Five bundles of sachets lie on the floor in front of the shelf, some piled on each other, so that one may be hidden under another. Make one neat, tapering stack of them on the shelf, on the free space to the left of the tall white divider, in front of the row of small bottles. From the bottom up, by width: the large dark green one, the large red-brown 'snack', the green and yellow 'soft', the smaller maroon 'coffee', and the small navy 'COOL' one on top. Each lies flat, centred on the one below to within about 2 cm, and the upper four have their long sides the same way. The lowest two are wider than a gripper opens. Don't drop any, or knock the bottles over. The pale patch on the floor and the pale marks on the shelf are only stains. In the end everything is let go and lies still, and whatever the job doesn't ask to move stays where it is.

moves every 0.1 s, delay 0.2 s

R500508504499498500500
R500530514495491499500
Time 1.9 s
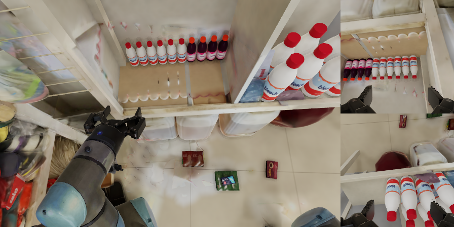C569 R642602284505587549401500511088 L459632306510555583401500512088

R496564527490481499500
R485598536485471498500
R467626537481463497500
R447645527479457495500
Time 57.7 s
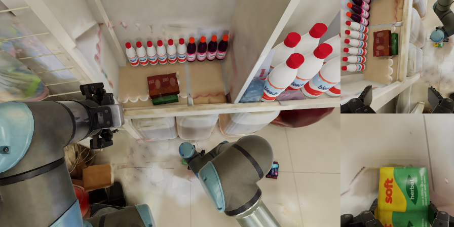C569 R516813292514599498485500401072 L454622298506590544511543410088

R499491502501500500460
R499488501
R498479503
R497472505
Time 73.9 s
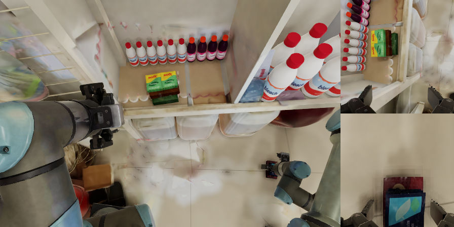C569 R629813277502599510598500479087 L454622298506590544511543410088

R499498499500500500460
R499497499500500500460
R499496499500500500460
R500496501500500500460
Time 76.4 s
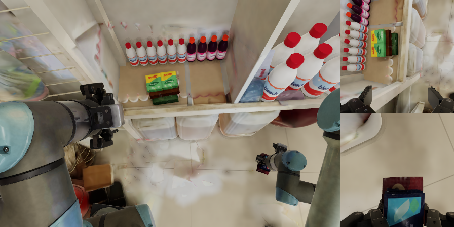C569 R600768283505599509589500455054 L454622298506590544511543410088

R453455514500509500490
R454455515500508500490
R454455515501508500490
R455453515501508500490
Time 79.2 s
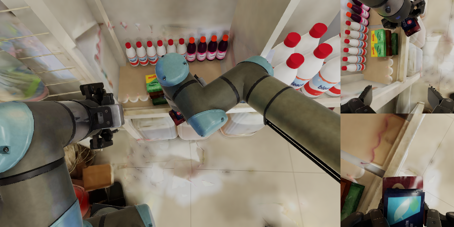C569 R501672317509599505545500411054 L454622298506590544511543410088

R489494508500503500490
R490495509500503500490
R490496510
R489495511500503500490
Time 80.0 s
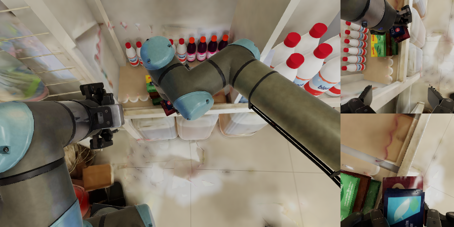C569 R494668324509599504539500408054 L454622298506590544511543410088

R492498512500503500490
R491498513500503499490
R491498514500503499490
R491498514500503500490
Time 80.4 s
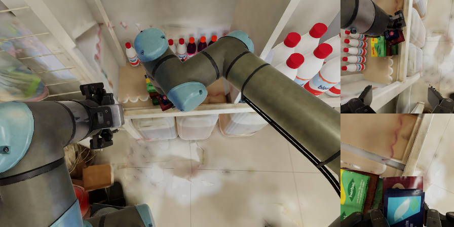C569 R491666329510599503535500406054 L454622298506590544511543410088

R492498512500503500490
R493499512500503500490
R494501514500503500490
R494501515500503500490
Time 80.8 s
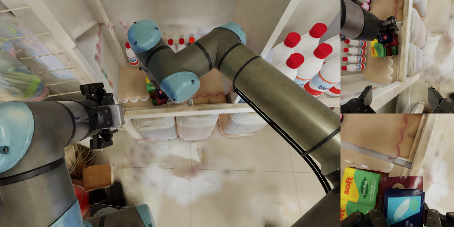C569 R488665332510599503532500405054 L454622298506590544511543410088

R494501516500503500490
R494501515500504500490
R494502514500503500490
R495503514500504500490
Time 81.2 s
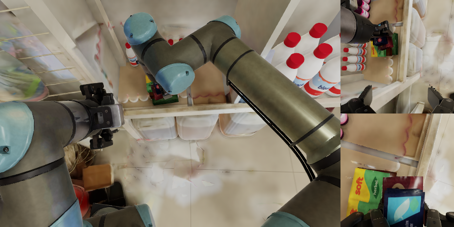C569 R485665338510599503528500404054 L454622298506590544511543410088

R496504514500503500490
R496505516500504500490
R496506516500504500490
R495506516500504500490
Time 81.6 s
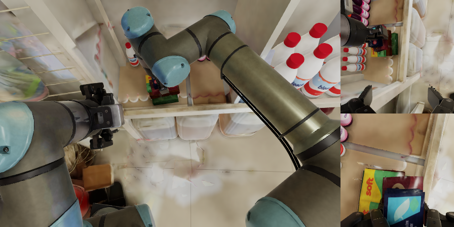C569 R484666344510599503524500403054 L454622298506590544511543410088

R496505513499504500490
R497507512499504500490
R498510512500505500490
R499513513500505500490
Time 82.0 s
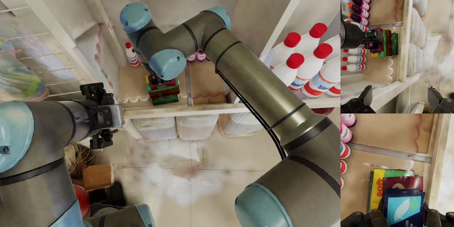C569 R482668348510599502519500402054 L454622298506590544511543410088

R499511511500505500490
R500509507500504500490
R499509503500503500490
R500506502500502500522
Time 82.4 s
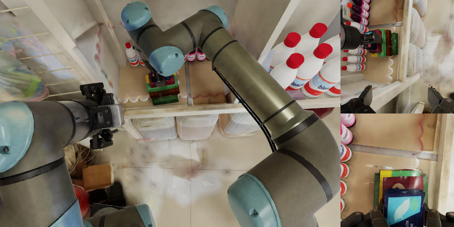C569 R482672352510599501513500401054 L454622298506590544511543410088

R500504501500501500522
R501502500500500500522
R501502500500500500516
hold
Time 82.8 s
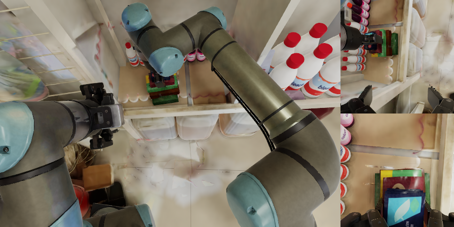C569 R482673352510599501512500401071 L454622298506590544511543410088

hold
hold
hold
hold
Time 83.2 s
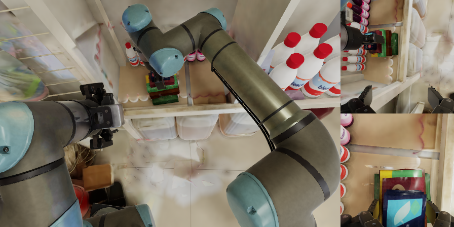C569 R482673352510599501512500401075 L454622298506590544511543410088

hold
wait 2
R500488499500500500512
R500476498501500500512
R500457491507500500512
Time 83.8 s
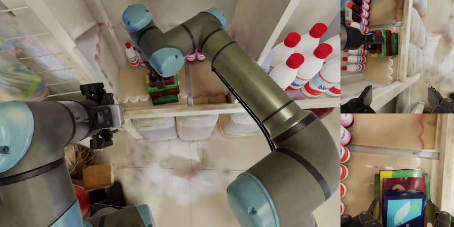C569 R482671352510599501512500401081 L454622298506590544511543410088

R500448484513500500500
R499452475518500500500
R499464473520500501500
R500480476517500500500
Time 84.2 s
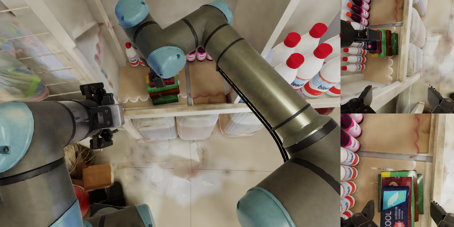C569 R482655346510598518512516402087 L454622298506590544511543410088

R500486482513500500500
R499494491506500500500
R499498495
hold
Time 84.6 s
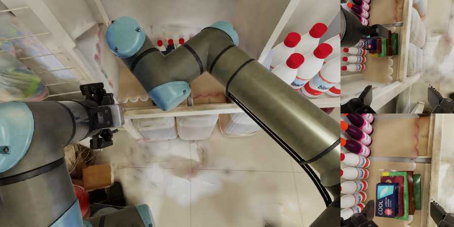C569 R482650340510594532512531405087 L454622298506590544511543410088

hold
hold
hold
hold
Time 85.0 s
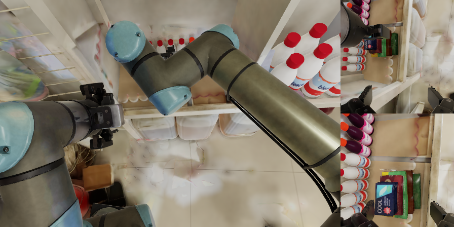C569 R482650340509594532512531405087 L454622298506590544511543410088

hold
hold
hold
hold
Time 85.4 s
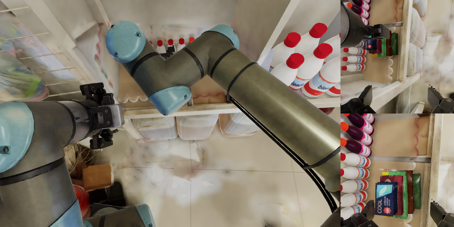C569 R482650340509594532512531405087 L454622298506590544511543410088

hold
hold
hold
hold
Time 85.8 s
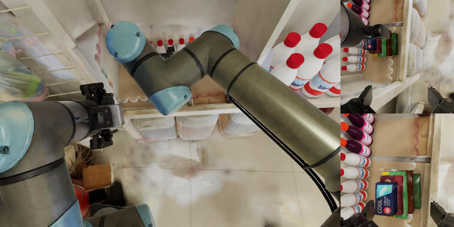C569 R482650340509594532512531405087 L454622298506590544511543410088

done
